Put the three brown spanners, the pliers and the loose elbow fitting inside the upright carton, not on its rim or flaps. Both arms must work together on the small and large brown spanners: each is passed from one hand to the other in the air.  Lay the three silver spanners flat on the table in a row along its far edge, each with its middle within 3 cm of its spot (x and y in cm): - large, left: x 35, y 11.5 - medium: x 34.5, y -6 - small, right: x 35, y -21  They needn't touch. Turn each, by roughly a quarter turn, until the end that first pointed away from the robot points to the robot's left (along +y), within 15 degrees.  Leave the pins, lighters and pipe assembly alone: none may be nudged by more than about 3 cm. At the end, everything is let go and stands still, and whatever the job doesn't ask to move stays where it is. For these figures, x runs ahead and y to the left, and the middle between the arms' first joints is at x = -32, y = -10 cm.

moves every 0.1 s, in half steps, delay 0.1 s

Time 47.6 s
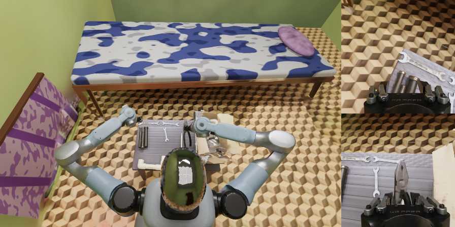C555 R533764405480589542598517511037e630681337 L443782426502593537590482540059e386700327

R598426507510506503490
R618462520506506494490
R633494528501508489490
R634504533500510487490
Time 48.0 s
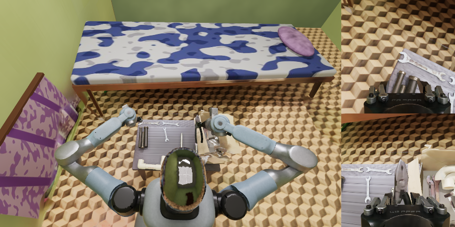C555 R554748405480585548598518509037e643682318 L443782426502593537590482540059e386700327

R608550531488510484490
R581588527477510483490
R542614518470508484490
R518616514470506488490e455482580
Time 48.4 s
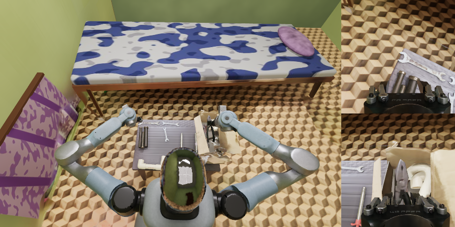C555 R574760411492591540600508502037e644683316 L443782426502593537590482540059e386700327

R502594510478502495490e462484563
R508570511486502497490
R503554511491502500490
R499550506493500501490
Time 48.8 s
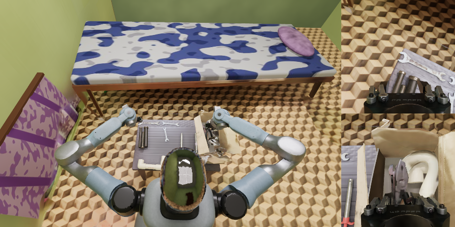C555 R574778412496596527600505499037e637682327 L443782426502593537590482540059e386700327

R500528504
R501508503e494492508
Re495488504
R501498503
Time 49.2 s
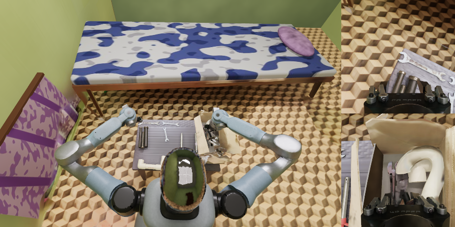C555 R574783413495597524600505499037e636683330 L443782426502593537590482540059e386700327

hold
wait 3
R499498502500500500514
R499498502500500500510
R497498501500500500508
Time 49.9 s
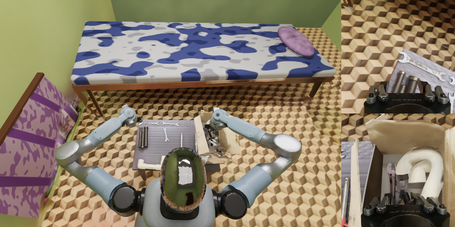C555 R575783413495597524600505499041e636682330 L443782426502593537590482540059e386700327

hold
hold
hold
hold
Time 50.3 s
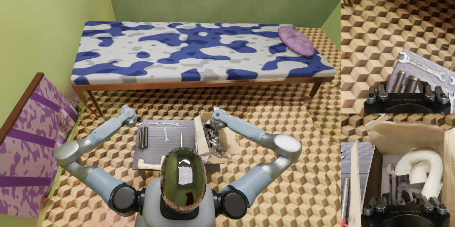C555 R575783413496597524600505499045e636682329 L443782426502593537590482540059e386700327

R498478495503500499500
R500454491506500497500
R495414479520498506500
R492386473530496516500
R470384463532494521500e554494391
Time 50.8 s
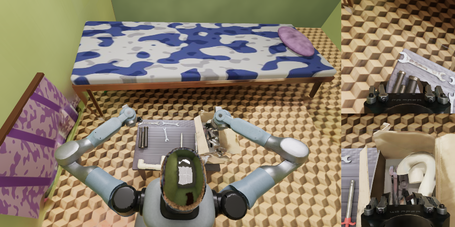C555 R575770411494594533600507499045e640680323 L443782426502593537590482540059e386700327

R440394459532492524500e539500405
R405440458519490515500
R380484461505490507500
R363508468499486502500
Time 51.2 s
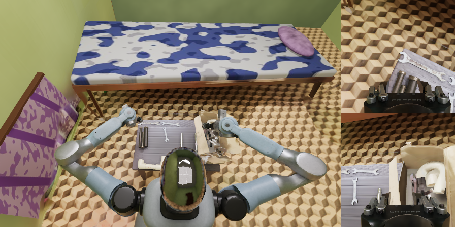C555 R561753404480585548598520505045e645679311 L443782426502593537590482540059e386700327

R371516474496488500500
R379540492493490496478
R389560513493492492478
R410586533490496488485
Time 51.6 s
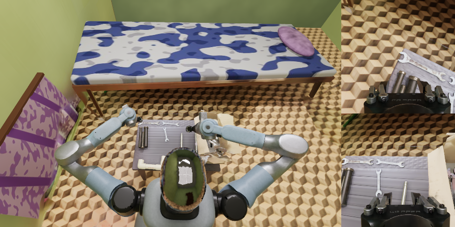C555 R534758401476586544597520513033e632674332 L443782426502593537590482540059e386700327

R423598547489496487500e400544607
R434604555489498487500e400564594
R433604557489498487500
R433602557490498485500
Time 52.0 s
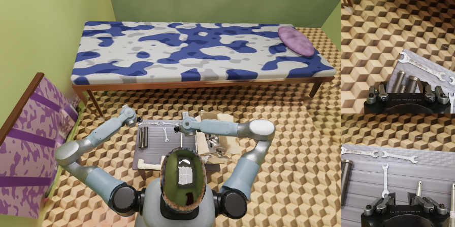C555 R516777409482591537598513516024e610681353 L443782426502593537590482540059e386700327

R435604558490498485500
R439600556491500486500e395590544
R444596554491500486500e400600530
R459572539490500493500
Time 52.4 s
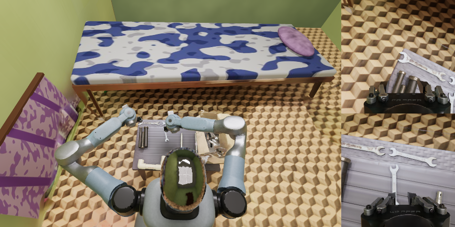C555 R501797420491595530598504518024e588693364 L443782426502593537590482540059e386700327

R476548532496502495500
R495520522
R502510505e494516499
R506504501e503512499
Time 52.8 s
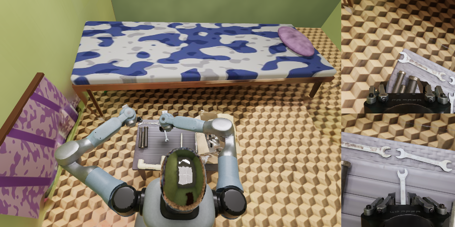C555 R496805424493596527598502518024e577701366 L443782426502593537590482540059e386700327

R506504501
R507502504
R507502504
R508502502
R508502502
R508502502
R506502501
R506502501
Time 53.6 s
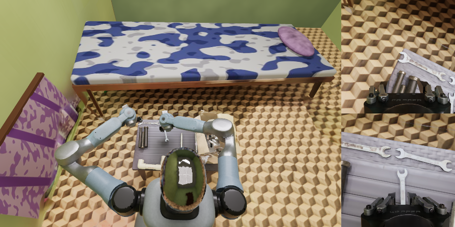C555 R496805424493596527598502518024e577702366 L443782426502593537590482540059e386700327

R504502500
hold
hold
hold
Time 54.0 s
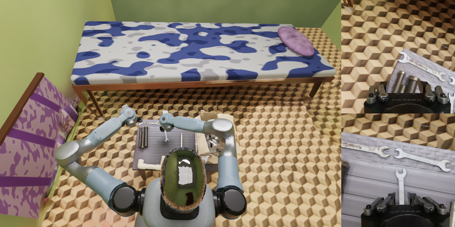C555 R496805424494596527598501518024e577703366 L443782426502593537590482540059e386700327

hold
R500520504
R500540509
R499550511
R499548511
R499534511
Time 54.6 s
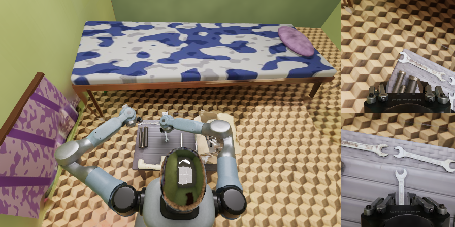C555 R496812426494596527598501518024e576706366 L443782426502593537590482540059e386700327

R501522507
R498510504500500500476
R497504501498500499476
R498504499498498499486
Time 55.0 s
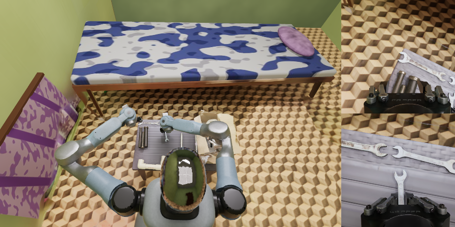C555 R496816428494596527598501518011e574709365 L443782426502593537590482540059e386700327

R498502499500500500494
R498502499500500500494
R498502499500500500494
R499484497
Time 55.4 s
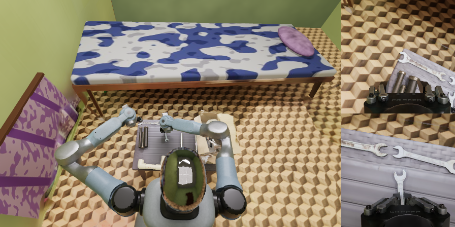C555 R496816428494596527598501518008e574708366 L443782426502593537590482540059e386700327

R499464497
R497448501
R495444504
R496466503
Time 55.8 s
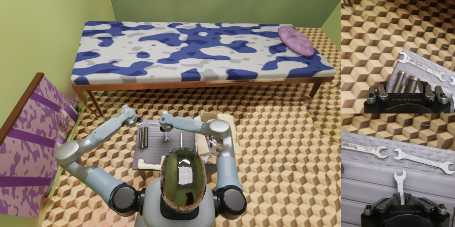C555 R497809427494596527598501518008e575705366 L443782426502593537590482540059e386700327

R497488501
hold
hold
hold
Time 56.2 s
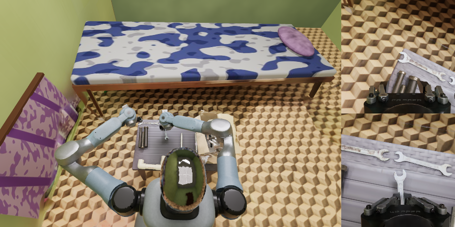C555 R496806427494596527598501518008e576703366 L443782426502593537590482540059e386700327

hold
R514498508502490501494
R526498514504480500494
R553496528507464499494
R561494530506450501494
R577494534505446498494e553438490
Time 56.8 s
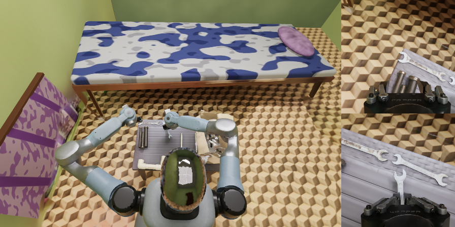C555 R502806431487595528592501539008e582700365 L443782426502593537590482540059e386700327

R575494533504444497494e526416494
R579494535501444494494
R587496542500446491494
R578498542497446489494e466458504
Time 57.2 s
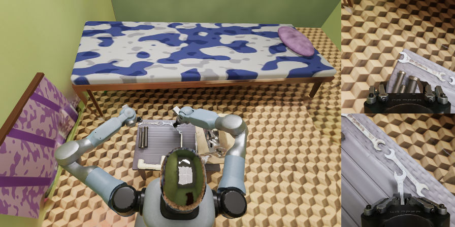C555 R515806436477595522568499574008e588689364 L443782426502593537590482540059e386700327

R573498541496446486494e445468509
R573494546497446485494
R574498544495448484494
R569504544495450484494
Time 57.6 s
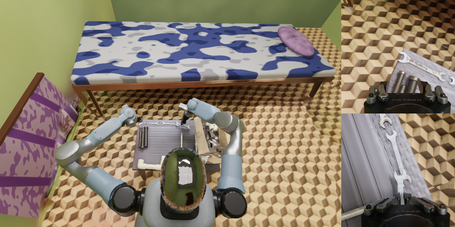C555 R528806441479597508532499595007e580686365 L443782426502593537590482540059e386700327

R562510540494450486494
R545524531498470490494
R525536525503490495494e484566500
R507532508e496550498
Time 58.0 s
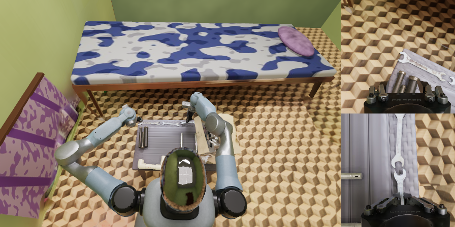C555 R539810447486599500504501600007e570696367 L443782426502593537590482540059e386700327

R492522502
R495506504
hold
R497498501
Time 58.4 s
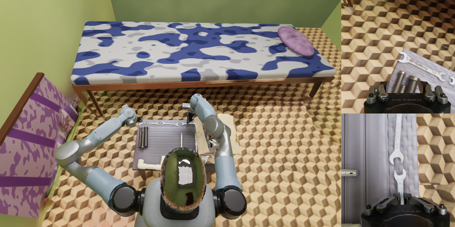C555 R539814447486599500503501600007e570702367 L443782426502593537590482540059e386700327

R496498500
R496498500
R496498500
R496498500
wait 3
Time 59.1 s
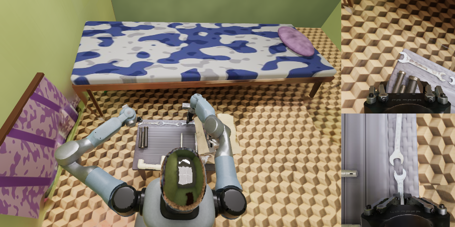C555 R539814447486599500503501600007e570702367 L443782426502593537590482540059e386700327

hold
R500500500500500500517
R500500500500500500517
R500500500500500500514
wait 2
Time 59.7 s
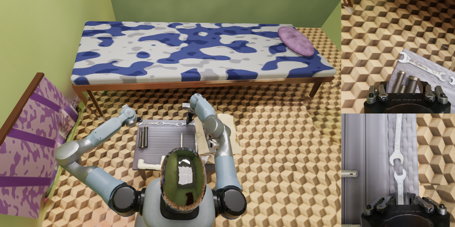C555 R539814447486599500503501600023e570702367 L443782426502593537590482540059e386700327

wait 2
R504478500
R507454499
R508420502500500500537
R503400499500500500537
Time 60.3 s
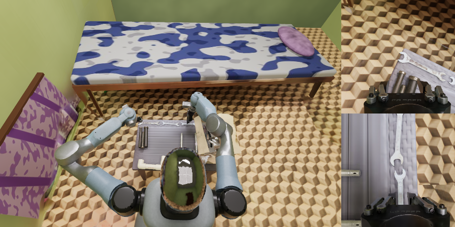C555 R540808447486599499503501600028e572697367 L443782426502593537590482540059e386700327

R495416502500500500527
R493442501500500500509e521472495
R496478495e517496498
R493492496
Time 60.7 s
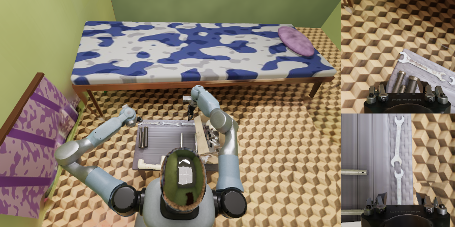C555 R539793448487599500502501600060e575687366 L443782426502593537590482540059e386700327

hold
hold
hold
hold
hold
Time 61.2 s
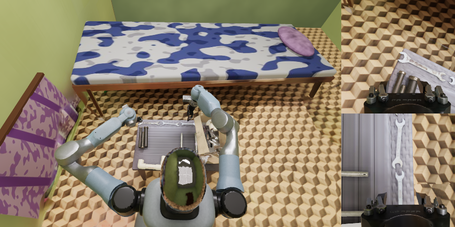C555 R539793447487599499502501600060e576687366 L443782426502593537590482540059e386700327

hold
hold
hold
hold
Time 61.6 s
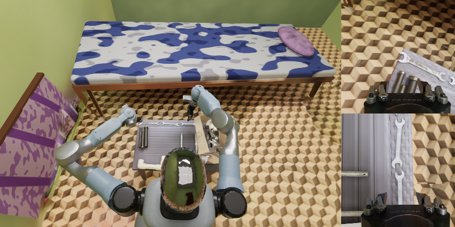C555 R539793447487599499503501600060e576687366 L443782426502593537590482540059e386700327

hold
hold
hold
hold
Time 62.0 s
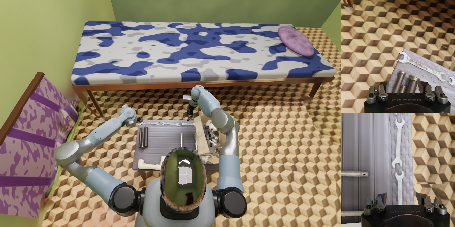C555 R539793447487599499503501600060e576687366 L443782426502593537590482540059e386700327

hold
hold
hold
hold
